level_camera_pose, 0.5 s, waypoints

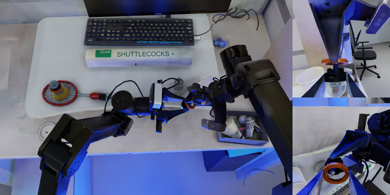R 132 696 321, -56 83 9, -83 -56 -3, 39. L 112 728 324, 98 -18 -5, -3 8 -100, 32. Camera 909, 0 90 43, 100 1 0
R533674330444583509417444497039 L528682331598482495497508400032

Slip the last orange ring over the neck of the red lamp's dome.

R533674330445583509416445497000 L528682331598482495497508400000
